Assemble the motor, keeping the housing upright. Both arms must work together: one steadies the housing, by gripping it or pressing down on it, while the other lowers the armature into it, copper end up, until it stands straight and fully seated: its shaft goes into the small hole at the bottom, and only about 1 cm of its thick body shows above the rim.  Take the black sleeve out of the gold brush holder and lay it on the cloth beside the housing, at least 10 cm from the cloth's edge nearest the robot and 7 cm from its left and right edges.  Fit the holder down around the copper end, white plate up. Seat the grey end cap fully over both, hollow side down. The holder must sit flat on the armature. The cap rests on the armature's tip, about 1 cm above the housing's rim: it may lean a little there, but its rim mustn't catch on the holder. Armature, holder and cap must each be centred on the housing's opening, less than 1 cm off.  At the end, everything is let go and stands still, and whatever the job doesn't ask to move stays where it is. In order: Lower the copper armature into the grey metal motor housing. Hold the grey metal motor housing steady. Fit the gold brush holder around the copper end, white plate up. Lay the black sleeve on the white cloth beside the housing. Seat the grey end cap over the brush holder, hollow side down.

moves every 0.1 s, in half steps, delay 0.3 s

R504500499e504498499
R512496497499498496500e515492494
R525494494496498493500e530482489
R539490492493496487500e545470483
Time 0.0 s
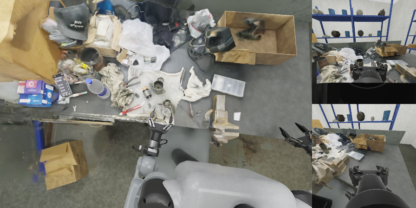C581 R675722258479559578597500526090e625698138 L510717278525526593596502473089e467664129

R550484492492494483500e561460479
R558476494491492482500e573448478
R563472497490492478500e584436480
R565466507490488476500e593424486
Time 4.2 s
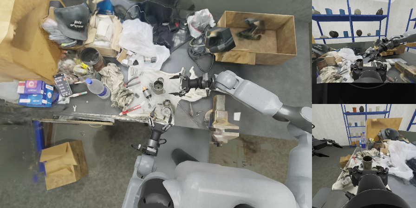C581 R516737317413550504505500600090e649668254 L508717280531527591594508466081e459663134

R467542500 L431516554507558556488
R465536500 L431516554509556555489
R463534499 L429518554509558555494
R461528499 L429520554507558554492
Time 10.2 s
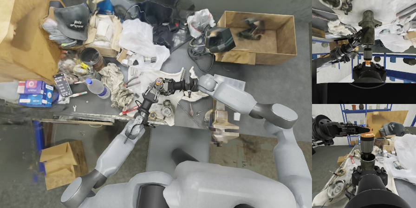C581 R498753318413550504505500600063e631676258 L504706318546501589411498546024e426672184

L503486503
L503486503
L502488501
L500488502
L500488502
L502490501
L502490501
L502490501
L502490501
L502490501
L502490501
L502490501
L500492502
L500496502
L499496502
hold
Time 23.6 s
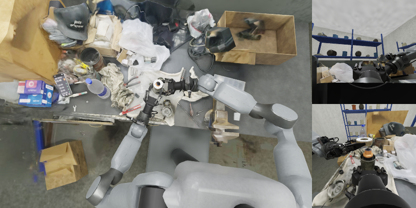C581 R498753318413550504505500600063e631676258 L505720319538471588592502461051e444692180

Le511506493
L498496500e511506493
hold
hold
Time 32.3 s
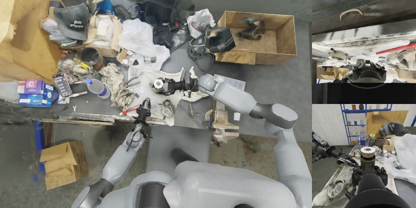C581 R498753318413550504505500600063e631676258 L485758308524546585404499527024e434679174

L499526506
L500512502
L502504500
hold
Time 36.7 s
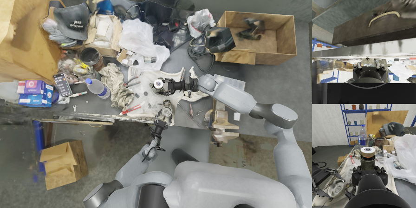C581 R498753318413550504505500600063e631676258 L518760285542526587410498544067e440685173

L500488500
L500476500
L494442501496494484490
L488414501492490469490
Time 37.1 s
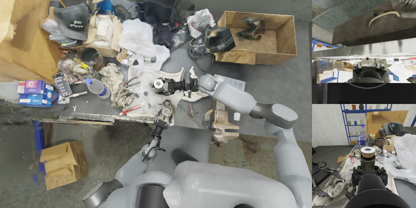C581 R498753318413550504505500600063e631676258 L518760285542527587410498544067e438684173

L480394503486488442490e451440504
L472390505481484420490e455434501
L470408511480488416490
L472428513478492417490
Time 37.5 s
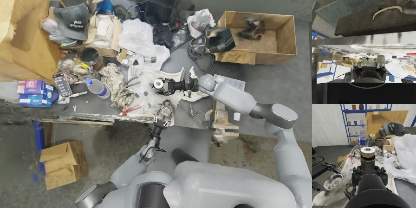C581 R498753318413550504505500600063e631676258 L515746285542524588410524536067e432676174

L464444521477494415490e498478476
L464450523476494411490e517496453
L457458525477492413490
L461462526478494417490
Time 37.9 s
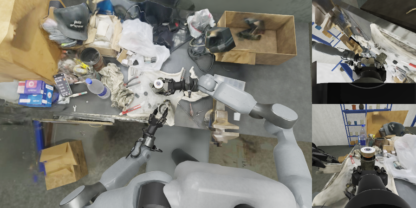C581 R498753318413550504505500600063e631676258 L508732288547511587442578521067e426668174

L463466524478496417490
L463464524477496415490
L466466529475496415490
L473464531478498417490
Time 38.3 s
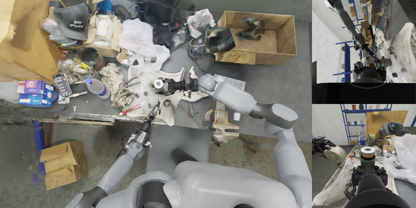C581 R498753318413550504505500600063e631676258 L501726292547499588494600504067e429668169

L487470538478504417490
L496476544478508417490
L509480555480512416490
L521486561480516416490
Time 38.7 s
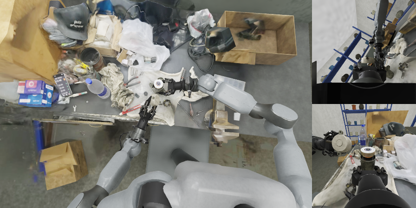C581 R498753318413550504505500600063e631676258 L495721298540487591562577484067e430671171

L526490566481516420490
L529492569481518422490
L527504559491512455490e559572512
L516512550501500487490e557562507
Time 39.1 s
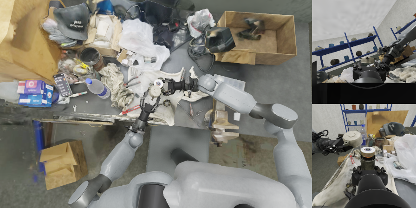C581 R498753318413550504505500600063e631676258 L500719310537477590592522468067e433680179

L501516529
L498510509
L498506500e519514487
Le518512487
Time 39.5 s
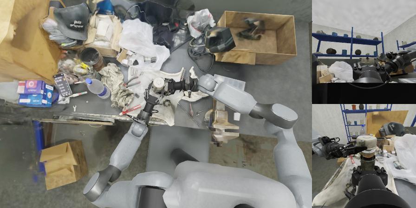C581 R498753318413550504505500600063e631676258 L505721319537474589592502462067e440690184

L496498501
hold
hold
hold
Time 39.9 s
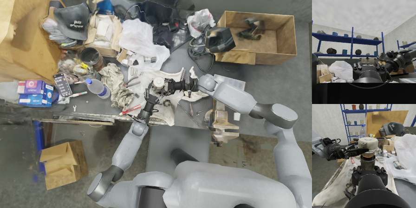C581 R498753318413550504505500600063e631676258 L505722320537474589593502462067e443692183

L499500502
L499502502
L499508502
L500514502e538526480
L502516501e548530476
L494518501
L494518501
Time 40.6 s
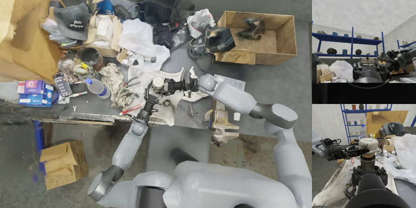C581 R498753318413550504505500600063e631676258 L505723320538473589592502461067e445694182

L500518502e535522490
L502514501e542524486
L497510503
L495504503
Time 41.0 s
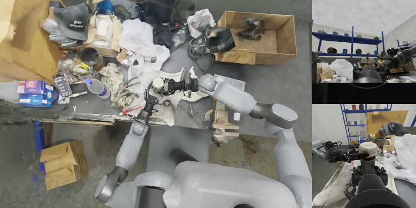C581 R498753318413550504505500600063e631676258 L505728320538474589592502462067e451698180

Le509504496
Le509504496
hold
hold
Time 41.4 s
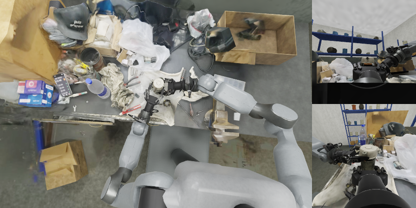C581 R498753318413550504505500600063e631676258 L505729320537474589593502462067e455700178

hold
hold
R500500500500500500527 L500500498500500500523
R500500500500500500527 L500500498500500500523
R502490501500500502521 L498500492500500500520
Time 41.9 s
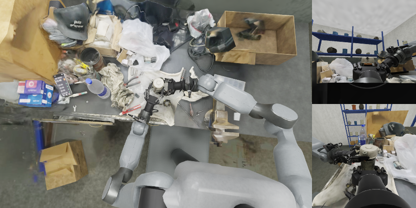C581 R498753318413550504505500600063e631676258 L505729320537473589593502462067e456700178

R507482502500500502506 L497500486498500500505e528506473
R523474503 L488500468496500501500e528498454
R536464504 L477498456496498501500
R551458506 L471502441494500501500
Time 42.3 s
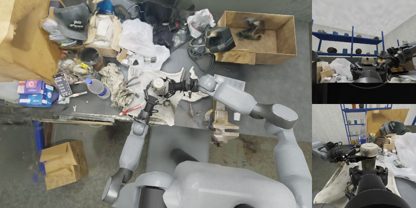C581 R500754317414551503504501600089e633676257 L505729319537474589593502462088e456700176

R559454506 L469500431492500502500e502466432
R549460507 L477500446495500503500e520478439
R532470507 L483498465496498501500
R511480503 L492496485
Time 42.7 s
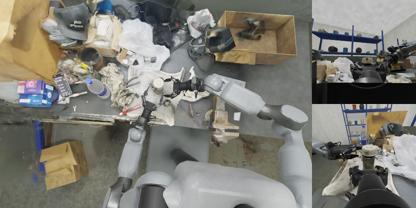C581 R510748316414551503504501600089e640673256 L500730307538479590592502462088e458696166

R501486504 L497500495e506500492
R497488505 Le508504498
R495488503
R497490503
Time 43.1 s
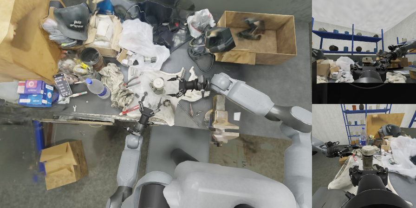C581 R514746316414551503504501600089e645671254 L498730303537481591593502462088e460694159

R497492503
R497492503
R497492503
R497492503
R497492505
R497492505
R499496502
R498496500
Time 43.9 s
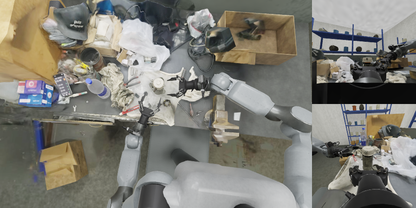C581 R514745316414551503504501600089e646671254 L497730303537480591593502462088e461694159

R498496500
R498496500
R499498502
R499498502
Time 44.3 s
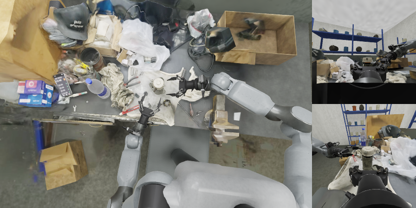C581 R514745317414550504504501600089e646671254 L497730303537480591593502462088e461694159

R498498500
R499498502
R499498502
hold
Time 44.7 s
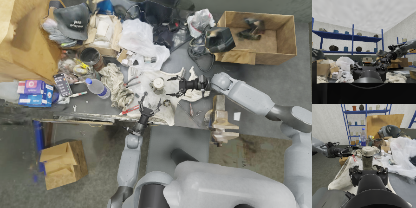C581 R514745317414550504504501600089e646671254 L497730303537480591593502462088e461694159

hold
hold
hold
hold
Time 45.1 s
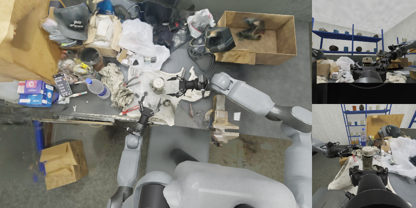C581 R514745317414550504504501600089e646671254 L497730303537480591593502462088e461694159

done
